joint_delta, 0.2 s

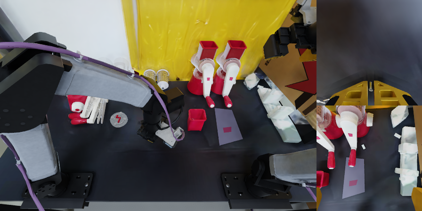R joints -14 78 97 -84 -5 -11, 276 -360 298, 43 -1 -90, -3 -100 0, 93. L joints -60 111 70 -49 0 59, 169 18 12, 0 0 -100, -88 48 0, 2. Camera -88 1 526, 63 -1 -78, 0 -100 1

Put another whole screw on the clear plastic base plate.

L507481536441498515498
